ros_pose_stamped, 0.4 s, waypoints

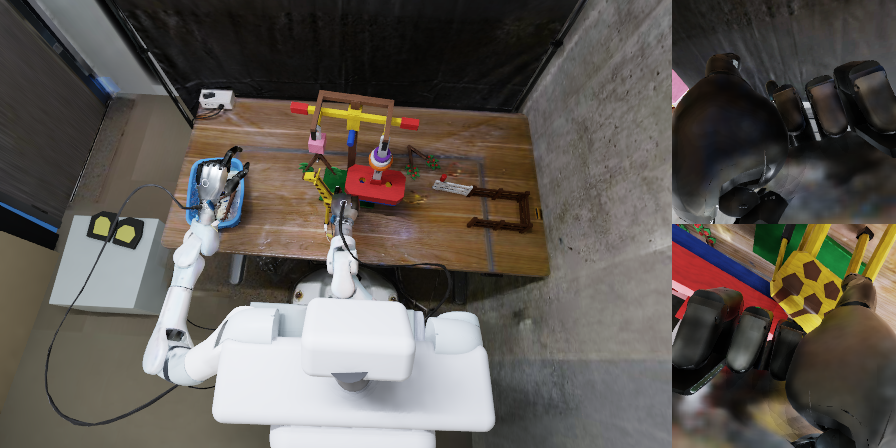R 451 50 163, 42 0 -91, -88 23 -41, 61, tips -34 -126 242, -32 -198 243, -7 -144 142, 13 -145 137, 32 -150 128. L 502 345 358, 84 -48 -27, 44 31 84, 38, tips -35 145 233, -35 192 233, -12 152 144, 5 158 133, 24 163 123. Camera -47 28 1254, 36 2 -93, 6 -100 0
right_pose: {position: {x: 0.4509, y: 0.0498, z: 0.1634}, orientation: {x: -0.605, y: 0.767, z: -0.135, w: 0.169}}
right_gripper: {position: 0.0608}
right_thumb: {thumb_x: -0.0341, thumb_y: -0.1260, thumb_z: 0.2415}
right_index: {index_x: -0.0316, index_y: -0.1982, index_z: 0.2428}
right_middle: {middle_x: -0.0074, middle_y: -0.1439, middle_z: 0.1418}
right_ring: {ring_x: 0.0127, ring_y: -0.1454, ring_z: 0.1370}
right_little: {little_x: 0.0320, little_y: -0.1501, little_z: 0.1283}
left_pose: {position: {x: 0.5019, y: 0.3451, z: 0.3581}, orientation: {x: 0.565, y: 0.560, z: 0.164, w: 0.583}}
left_gripper: {position: 0.0376}
left_thumb: {thumb_x: -0.0355, thumb_y: 0.1452, thumb_z: 0.2328}
left_index: {index_x: -0.0354, index_y: 0.1919, index_z: 0.2335}
left_middle: {middle_x: -0.0122, middle_y: 0.1524, middle_z: 0.1441}
left_ring: {ring_x: 0.0054, ring_y: 0.1583, ring_z: 0.1329}
left_little: {little_x: 0.0239, little_y: 0.1626, little_z: 0.1232}

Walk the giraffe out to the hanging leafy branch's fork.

right_pose: {position: {x: 0.4504, y: 0.0362, z: 0.2196}, orientation: {x: -0.604, y: 0.765, z: -0.138, w: 0.177}}
right_gripper: {position: 0.0640}
right_thumb: {thumb_x: -0.0341, thumb_y: -0.1261, thumb_z: 0.2415}
right_index: {index_x: -0.0316, index_y: -0.1980, index_z: 0.2428}
left_pose: {position: {x: 0.5017, y: 0.3451, z: 0.3582}, orientation: {x: 0.565, y: 0.559, z: 0.164, w: 0.584}}
left_gripper: {position: 0.0393}
left_thumb: {thumb_x: -0.0354, thumb_y: 0.1455, thumb_z: 0.2327}
left_index: {index_x: -0.0352, index_y: 0.1912, index_z: 0.2333}
